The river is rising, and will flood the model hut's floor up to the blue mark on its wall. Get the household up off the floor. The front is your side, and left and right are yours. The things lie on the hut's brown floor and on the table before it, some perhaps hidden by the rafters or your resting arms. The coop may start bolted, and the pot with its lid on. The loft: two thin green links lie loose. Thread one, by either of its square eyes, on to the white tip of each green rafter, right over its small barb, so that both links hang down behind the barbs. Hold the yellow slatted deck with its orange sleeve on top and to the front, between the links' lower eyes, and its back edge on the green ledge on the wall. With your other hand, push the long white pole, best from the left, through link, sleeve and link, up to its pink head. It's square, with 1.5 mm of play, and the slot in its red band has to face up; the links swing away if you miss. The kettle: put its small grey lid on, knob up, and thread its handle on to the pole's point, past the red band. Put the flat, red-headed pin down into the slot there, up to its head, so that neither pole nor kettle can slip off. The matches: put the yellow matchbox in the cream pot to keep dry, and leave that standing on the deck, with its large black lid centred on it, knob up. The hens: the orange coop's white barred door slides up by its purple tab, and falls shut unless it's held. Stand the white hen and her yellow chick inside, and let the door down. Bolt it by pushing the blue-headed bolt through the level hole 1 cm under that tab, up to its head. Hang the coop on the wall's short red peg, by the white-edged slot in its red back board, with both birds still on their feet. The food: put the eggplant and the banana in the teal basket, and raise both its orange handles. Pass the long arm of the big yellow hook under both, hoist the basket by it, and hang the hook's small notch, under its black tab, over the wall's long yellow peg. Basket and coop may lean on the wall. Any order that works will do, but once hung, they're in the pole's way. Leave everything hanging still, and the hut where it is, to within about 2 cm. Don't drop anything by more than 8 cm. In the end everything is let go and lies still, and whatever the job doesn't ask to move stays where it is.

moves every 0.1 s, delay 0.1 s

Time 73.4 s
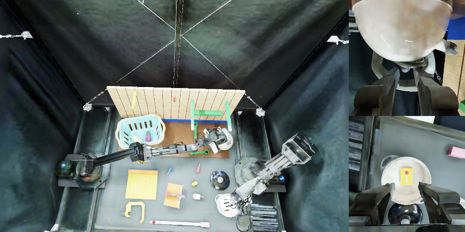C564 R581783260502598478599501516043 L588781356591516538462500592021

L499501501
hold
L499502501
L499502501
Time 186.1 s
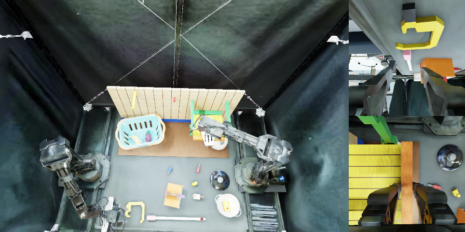C564 R557756342535594497503501600020 L449784248574566492512500599044

R498498513
R498498513
R498498512
R498498511
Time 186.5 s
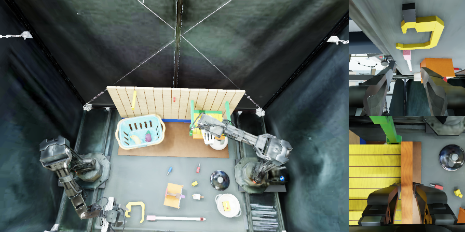C564 R557756344535594497504501600020 L449784248574566492512500599044

R498500510
R498500510
R498501511
R499501511
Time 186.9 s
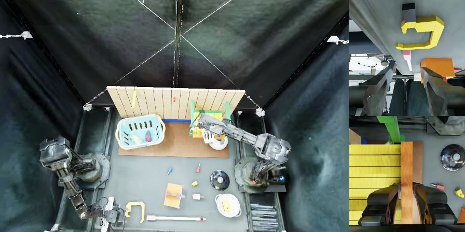C564 R557757346535594497503501600020 L449784248574566492512500599044

R499501510
R498501511
R498502510
R499503510
